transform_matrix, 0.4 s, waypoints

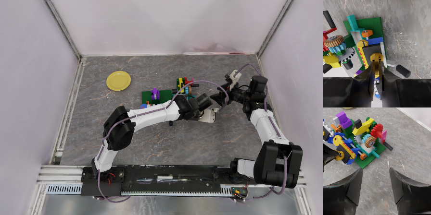R 345 -221 187, 61 73 -30, 77 -64 -1, 56. L 289 -81 111, 47 -21 -86, -86 12 -50, 7. Camera -160 0 962, 48 4 -88, 2 -100 -3
right matrix: 0.201 0.767 0.609 0.345 0.227 -0.641 0.733 -0.221 0.953 -0.008 -0.303 0.187; gripper: 0.056
left matrix: -0.209 -0.859 0.467 0.289 -0.970 0.123 -0.210 -0.081 0.123 -0.497 -0.859 0.111; gripper: 0.007

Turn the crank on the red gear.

right matrix: 0.201 0.767 0.609 0.345 0.229 -0.641 0.732 -0.221 0.952 -0.007 -0.305 0.187
left matrix: -0.200 -0.862 0.466 0.292 -0.972 0.114 -0.206 -0.078 0.124 -0.494 -0.860 0.110; gripper: 0.021
